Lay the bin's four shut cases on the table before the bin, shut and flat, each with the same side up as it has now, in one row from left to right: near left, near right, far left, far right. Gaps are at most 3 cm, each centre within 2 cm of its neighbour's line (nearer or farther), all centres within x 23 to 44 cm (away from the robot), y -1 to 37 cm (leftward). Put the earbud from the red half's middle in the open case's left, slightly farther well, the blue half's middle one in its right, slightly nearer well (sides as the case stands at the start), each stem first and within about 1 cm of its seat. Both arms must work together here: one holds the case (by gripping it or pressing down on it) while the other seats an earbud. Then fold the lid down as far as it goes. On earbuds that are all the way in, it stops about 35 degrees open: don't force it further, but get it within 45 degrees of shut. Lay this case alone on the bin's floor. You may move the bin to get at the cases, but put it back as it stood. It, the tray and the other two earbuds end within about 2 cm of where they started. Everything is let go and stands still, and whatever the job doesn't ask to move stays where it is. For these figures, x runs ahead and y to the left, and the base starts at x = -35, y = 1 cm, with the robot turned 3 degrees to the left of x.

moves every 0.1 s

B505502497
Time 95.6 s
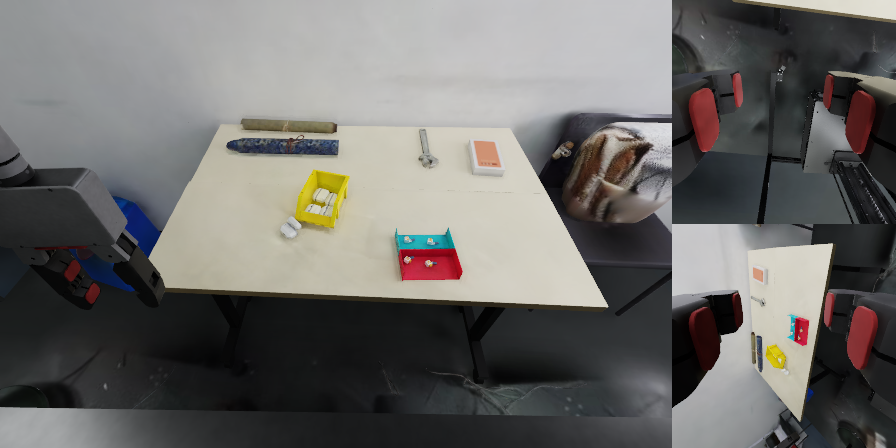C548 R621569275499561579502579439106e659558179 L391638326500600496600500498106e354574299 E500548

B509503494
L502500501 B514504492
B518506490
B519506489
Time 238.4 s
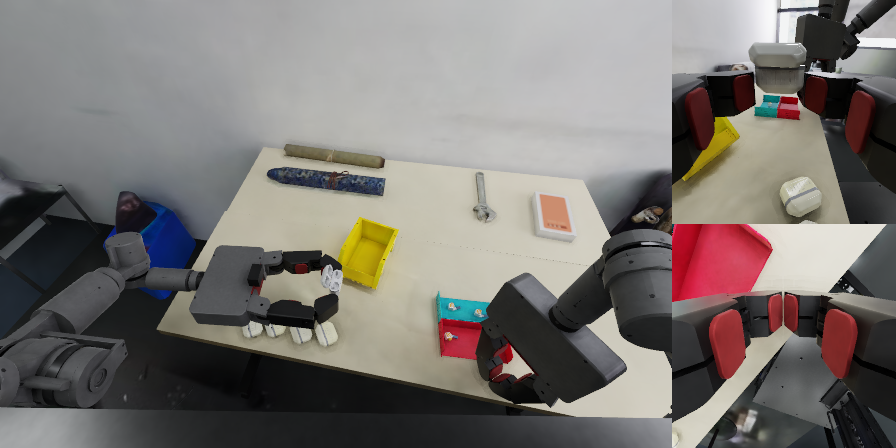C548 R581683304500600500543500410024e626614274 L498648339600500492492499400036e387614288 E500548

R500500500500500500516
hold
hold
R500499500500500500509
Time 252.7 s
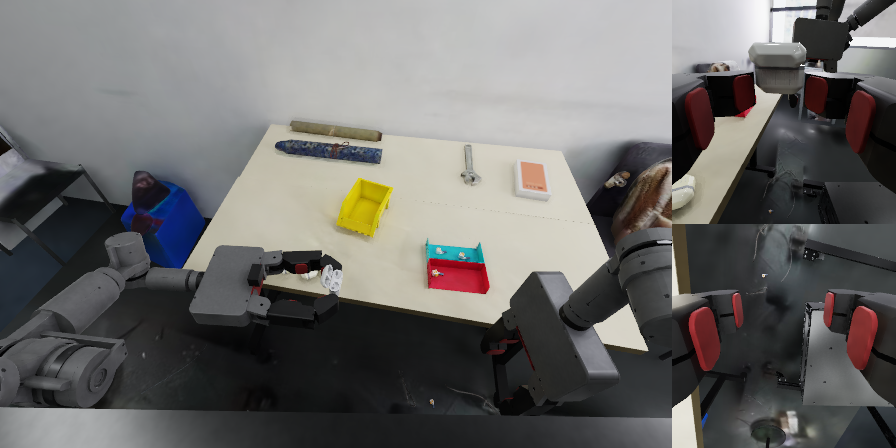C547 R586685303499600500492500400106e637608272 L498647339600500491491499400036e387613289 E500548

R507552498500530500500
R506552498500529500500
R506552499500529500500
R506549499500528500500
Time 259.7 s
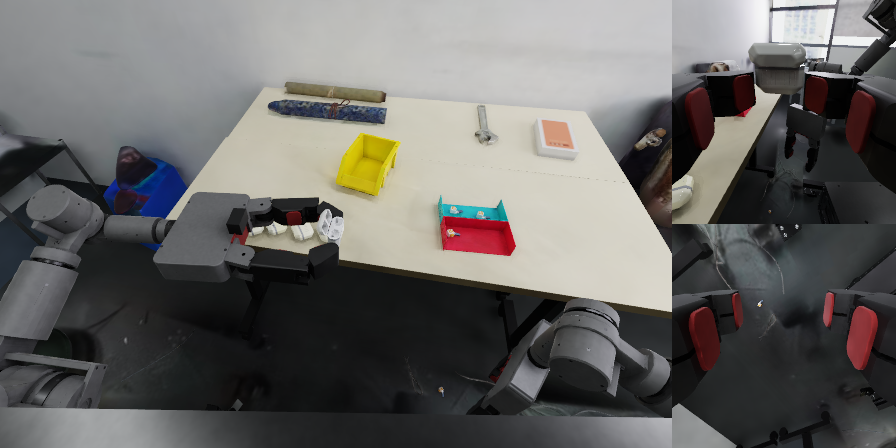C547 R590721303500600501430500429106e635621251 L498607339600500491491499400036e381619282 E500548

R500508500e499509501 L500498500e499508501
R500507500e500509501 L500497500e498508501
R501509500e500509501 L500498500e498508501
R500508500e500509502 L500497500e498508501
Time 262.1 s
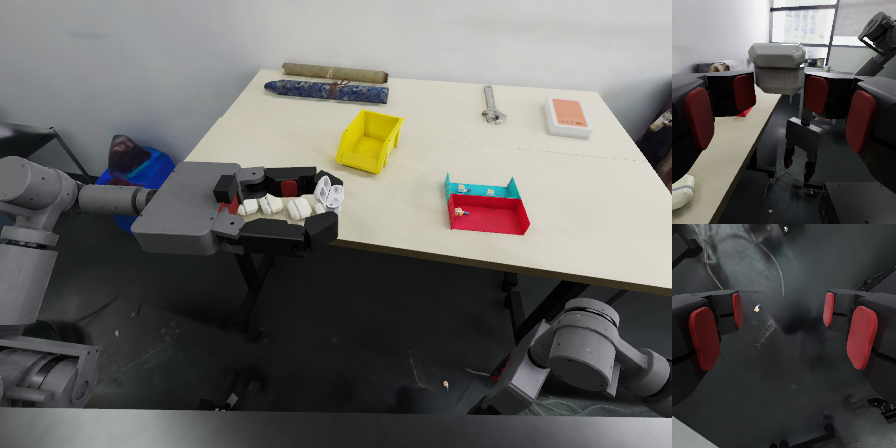C548 R592723304500600501430500428106e638622253 L501591340600500492492499400036e382617286 E500548

R500509500e499509501 L500498500e499506503
R500508500e499509502 L500497500e499506503
R500508500e500511503 L500497500e498508504
R500508500e500510502 Le498507503
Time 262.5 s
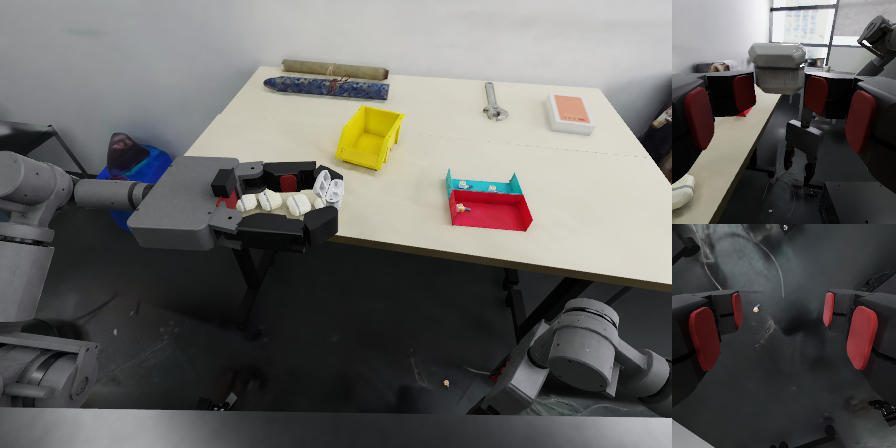C547 R595721304500600500430500428106e640620253 L503586340600500492492499400036e384614287 E500548

R500507500e500509502 L500498500e499506503
R500509500e499509501 L500498500e499506503
R500508500e500509502 L500497499e498506504
R500508500e500509502 L500497499e499506503
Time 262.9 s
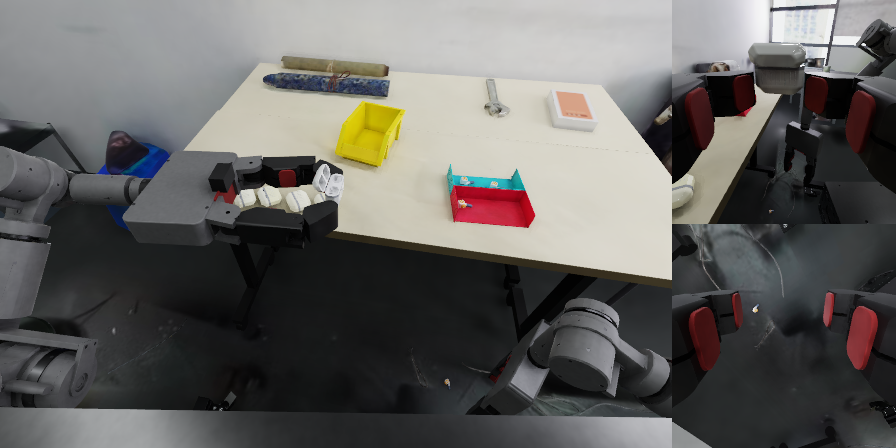C547 R591723304500600501430500428106e636622253 L499584339600500492492499400036e380615288 E500548

R500507501e500509502 L500497500e499506504
R501509500e499509501 Le499505504
R500508500e500509501 L500497500e498505504
R500508500e500511503 L500497500e498507505
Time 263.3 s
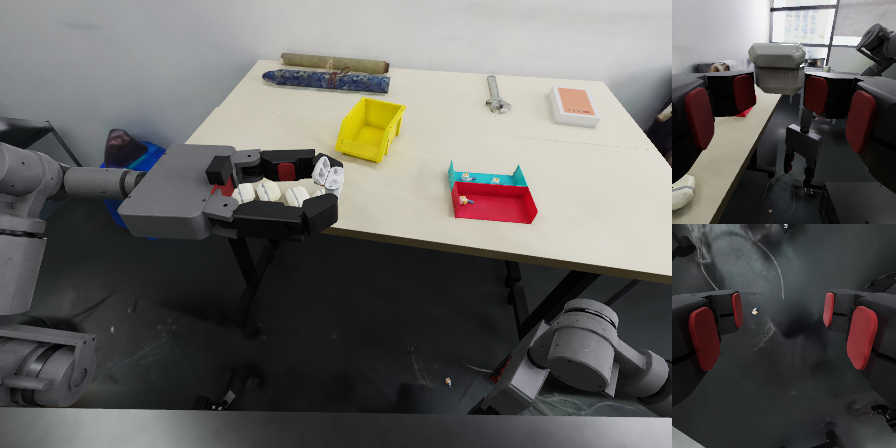C547 R590720308500600500431500428106e635619257 L498579343600500492492499400036e379611292 E500548

R500508500e500510502 Le499507504
R500507500e500509502 L500498500e499505504
R500508500e499509501 L500498500e499505504
R500508500e500509502 L500496500e499505504
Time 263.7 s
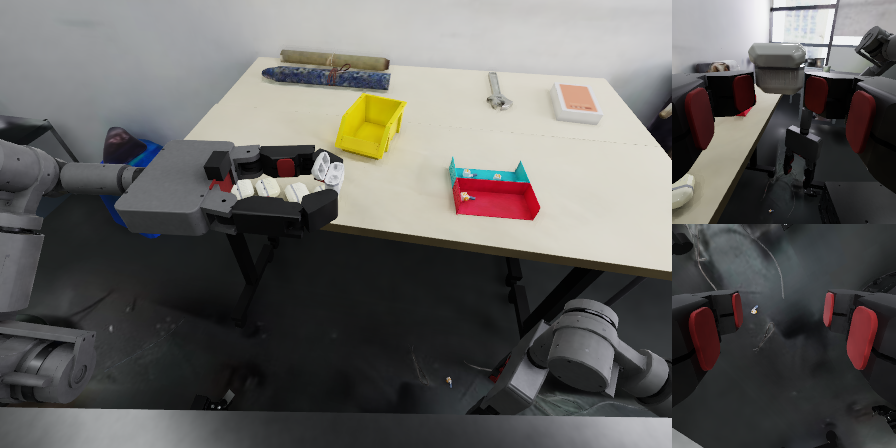C547 R591723304500600500430500429106e636622252 L499578340600500491491499400036e380612291 E500548

R500508500e501510503 L500497500e498506505
R500509500e500510502 Le499506504
R500508500e499509501 L500498500e499505504
R501508500e499509501 L500497499e499505504
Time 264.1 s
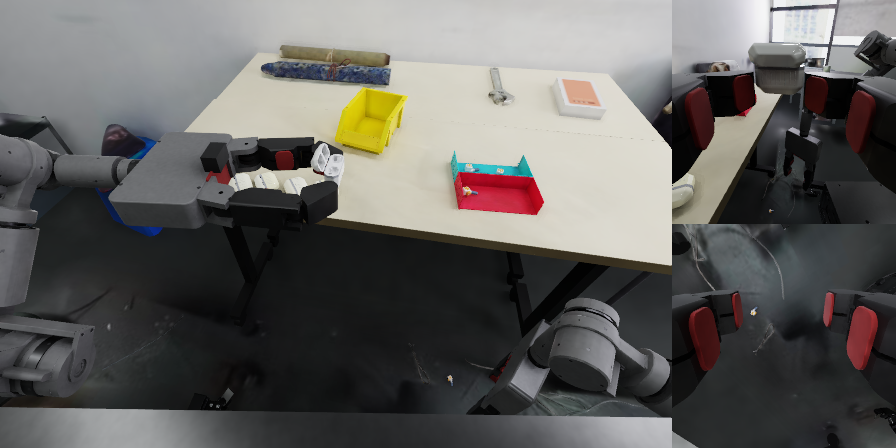C547 R589721307500600500431500427106e636621257 L497574341600500493493499400036e378610291 E500548

R500507500e500508502 L500496500e499504504
R500508500e500510503 L500497500e498506505
R500509500e500510502 Le498506504
R500507501e500509502 L500498500e499505504
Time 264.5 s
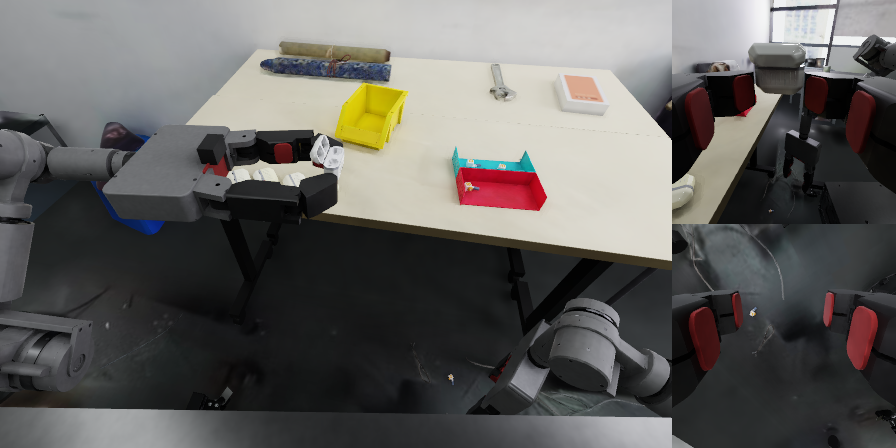C547 R591721305500600500431500427106e637620254 L499571339600501493493499400036e380608290 E500548

R500508500e499509502 L500498500e499504504
R499508500e499509502 L500497500e499504504
R500508500e500511503 L500497500e499505506
R501509500e500510502 Le499505504
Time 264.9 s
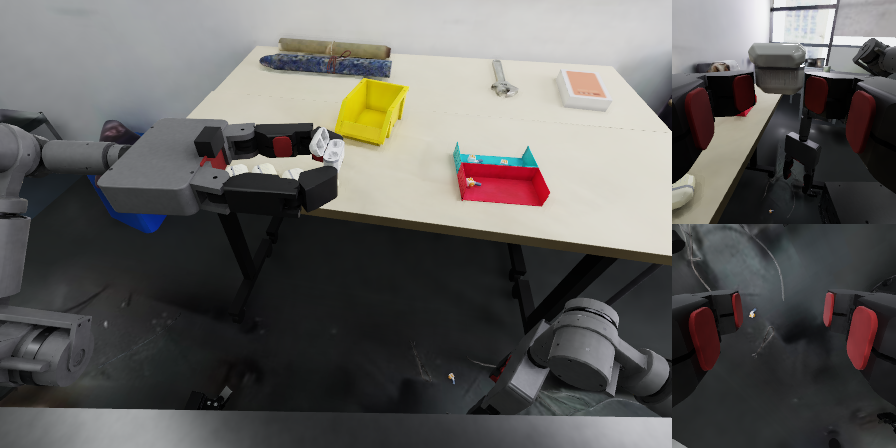C548 R588723303500600501430500428106e634622252 L496570338600500492492499400036e377609291 E500548

R500508500e500509502 L500498500e499504504
R500508500e499509502 L500498500e499504504
R500507500e499509502 L500497500e499503505
R500508500e500509501 L500497500e499504504
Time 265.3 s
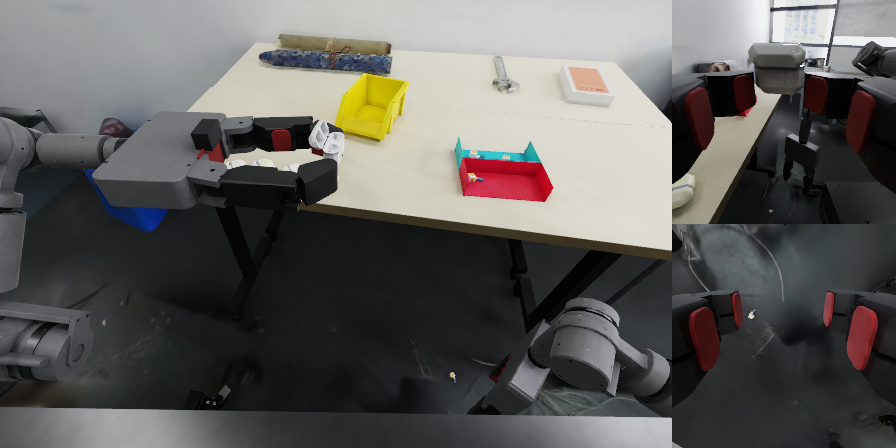C548 R591720305500600500431500428106e637620255 L499564340600500493493499400036e379605294 E500548

R500508501e500509502 L500497499e499503505
R501509500e500509501 L500498500e499504504
R499507500e500509502 L500497500e499503505
R500508500e499509501 L500497500e499503504
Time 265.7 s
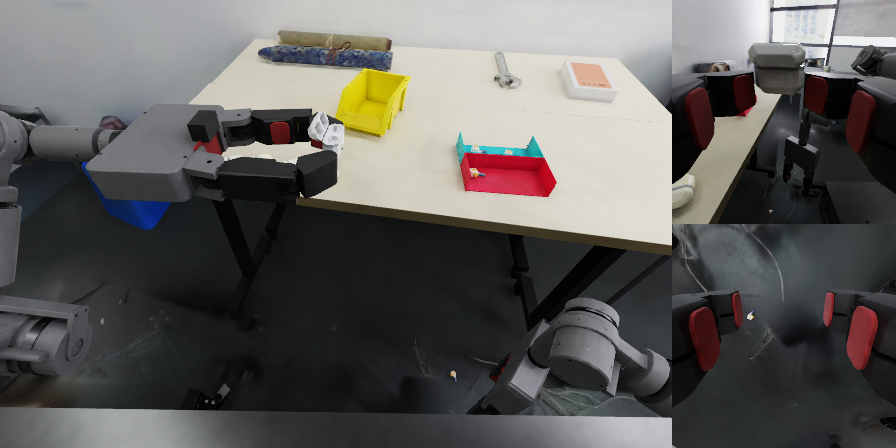C548 R592723304500600501431500428106e638622254 L500563339600500493493499400036e380606294 E500548

R500508500e499509502 L500497500e499503505
R500508500e501511503 L500498500e499505506
R500508500e500510502 Le499505504
R500507500e500509502 L500498500e499503504
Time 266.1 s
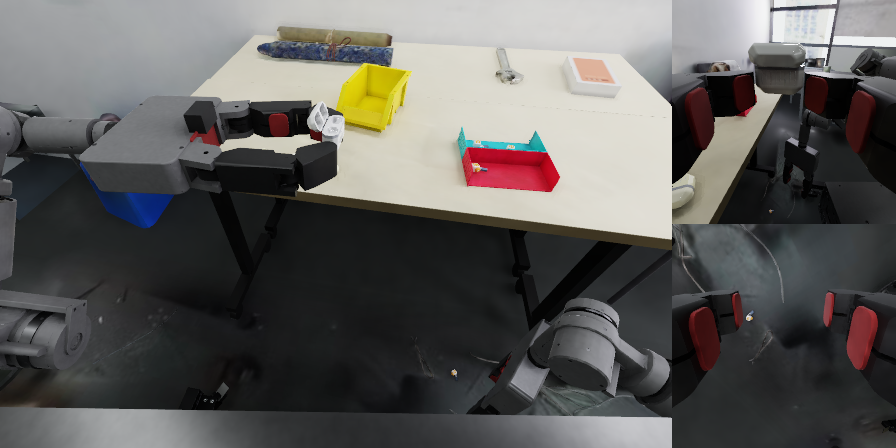C548 R596722305500600500431500428106e641621254 L504560340600500492492499400036e384603297 E500548

R500509500e499509501 L500497500e499503504
R500508500e499509502 L500496500e499502505
R500508500e501511503 L500497500e499504506
R500508500e500510502 Le499504504
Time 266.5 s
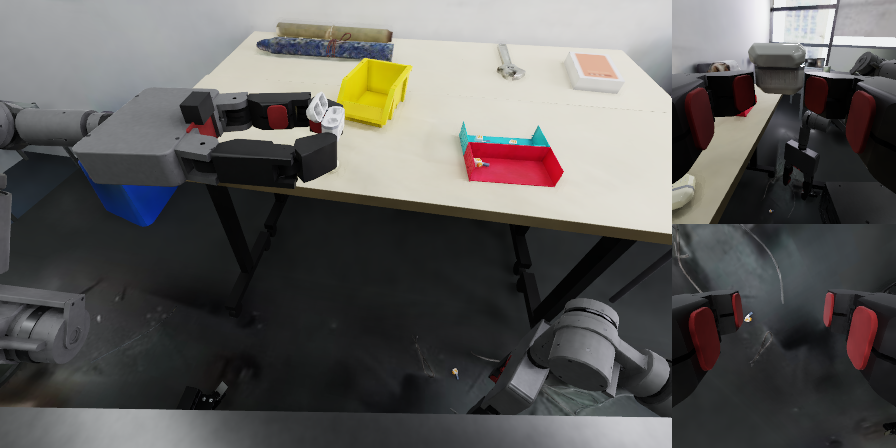C548 R588723302500600500430500429106e633622251 L497557339600500491491499400036e376602299 E500548

R500507501e500509502 L500498500e499503504
R500506500e499507502 L500498500e499502504
R499504500e500505502 L500497500e499501503
R500503500e500505502 L500497500e499501504
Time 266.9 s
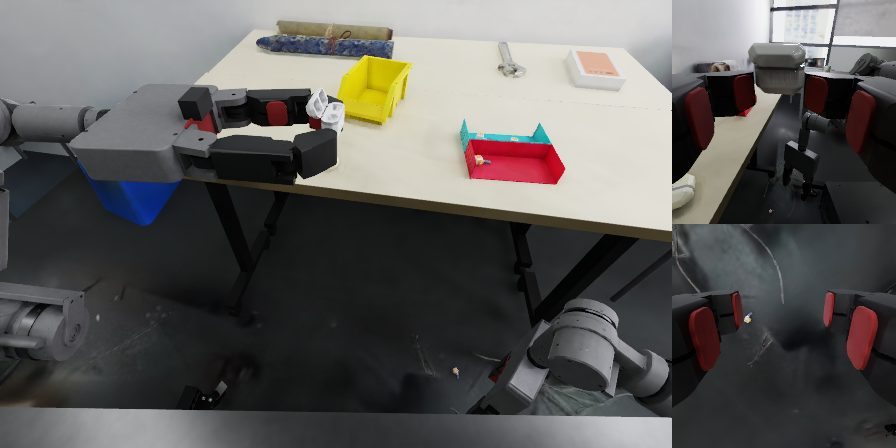C548 R588723302500600501430500429106e633622251 L497555339600501491491499400036e376601299 E500548

R501503500e500506503 L500497500e499502504
R500503500e501507503 Le499503503
R500504500e500505502 Le500503502
R500503500e499503501 Le500501501
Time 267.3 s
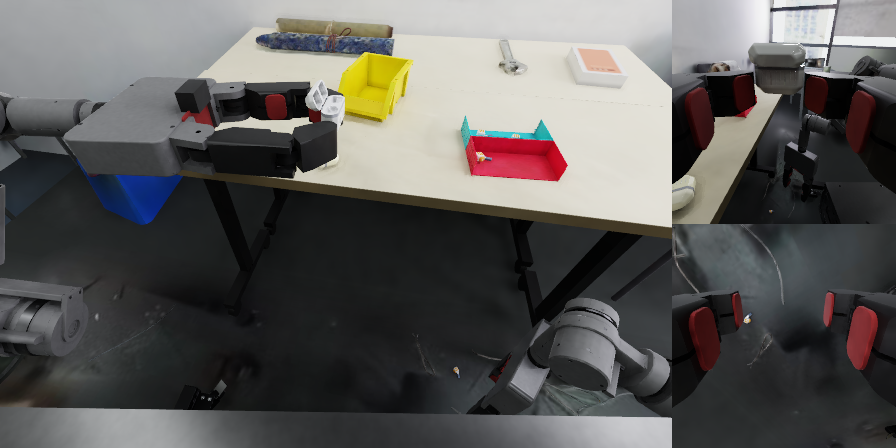C548 R584723304500600501430500428106e629622253 L492554340600500492492500400036e371601300 E500548

R499503500e499504502 Le499501502
R500503500e500504502 Le499501502
R500503500e500505502 Le499502502
R500503500e500506503 Le499503503
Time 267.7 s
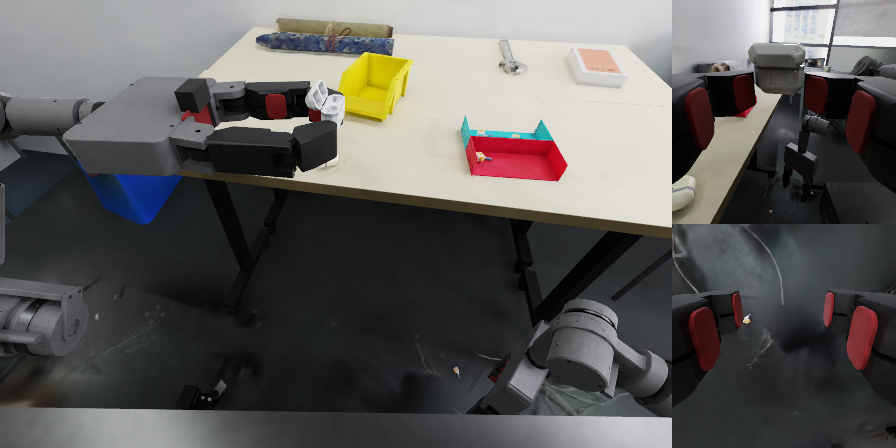C548 R584724304500600500430500428106e629623253 L492554340600500492492500400036e371601300 E500548

R500503500e501507503 Le499504503
R500503501e500505502 Le500503501
R500502501e499503501 Le500501501
R500503500e499504501 Le499501502
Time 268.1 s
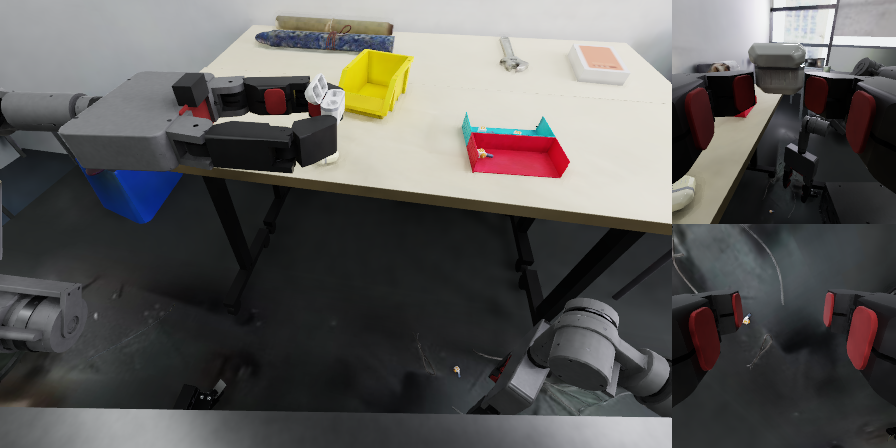C547 R587720301500600500431500428106e633619251 L495549336600500493493500400036e374596296 E500548

R500503500e500504502 Le499501502
R500503500e500505502 Le500502502
R500503500e500506503 Le500503502
R500503500e501506503 Le499503503
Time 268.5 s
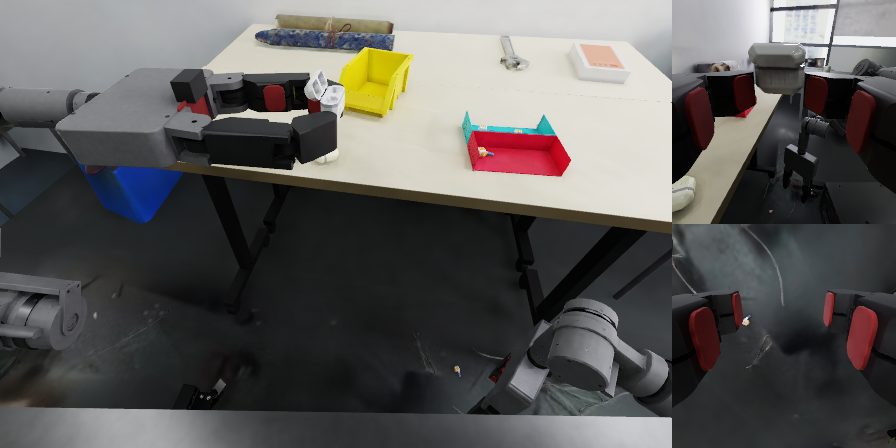C547 R587720301500600500431500428106e632619250 L495548336600501493493500400036e374596297 E500549

R499502500e500504502 Le499503501
Re499501501 Le500501500
Re500501501 Le500500501
Re500501501 Le500500501
Re499501501 Le500500500
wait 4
R500508500e499508501 L500508500e500508500
R500515500e499515501 L500515500e500515500
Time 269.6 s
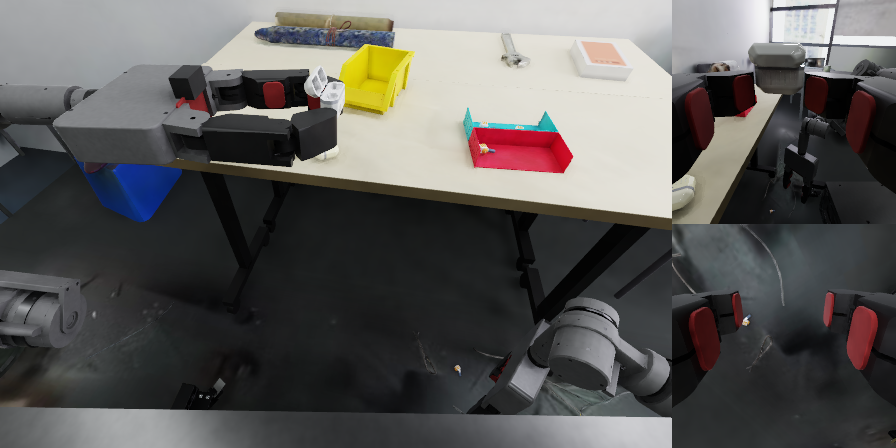C548 R591724302500600500430500428106e636623251 L499551337600501492492500400036e378599299 E500549

R500518500e499518501 L500518500e500518500
R501518500e500517501 L500518500e500518500
R500518500e499517501 L500518500e500518500
R500518500e499518501 L500518500e500518500
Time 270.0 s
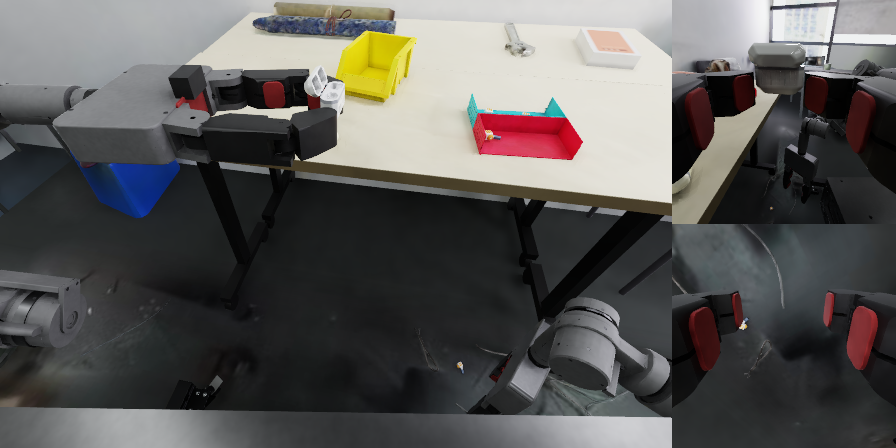C548 R591723308500600500430500428106e636622257 L499550343600501492492500400035e378598305 E500548

R500512500e499512501 L500512500e500512500
R500506500e499506501 L500506500e500506500
R500503500e499503501 L500503500e500503500
R500503500e500504501 L500503500e499503500
